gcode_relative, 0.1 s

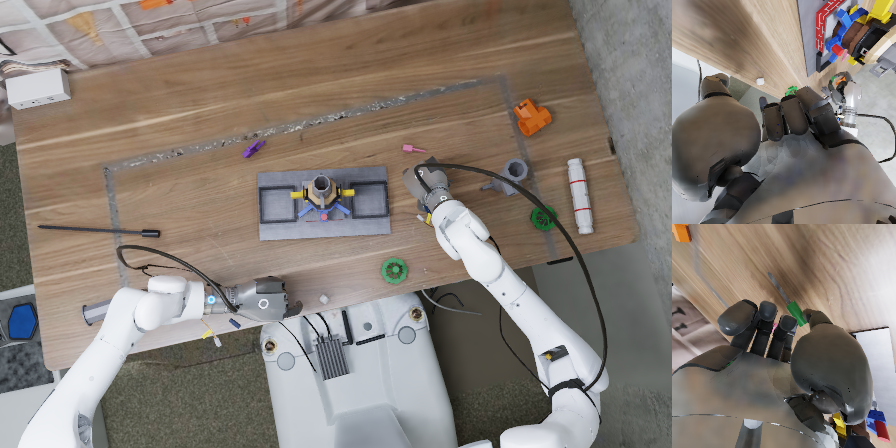R 547 -239 54, 3 -29 -96, -100 -2 -3, 13, tips -44 -148 236, -43 -171 236, -11 -127 172, 11 -127 167, 23 -134 139. L 347 133 98, 25 -21 -94, 0 -98 22, 54, tips -79 133 220, -78 200 222, -32 148 127, -13 151 125, 2 166 111. Camera 290 20 1384, 16 -3 -99, -21 -98 0

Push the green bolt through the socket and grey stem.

T1 G91 G1 X-4.4 Y9.7 Z2.8 A-0.1 B-2.4 C2.7 S0.0
T2 G91 G1 X0.0 Y0.0 Z0.0 A0.0 B0.0 C0.0 S56.0
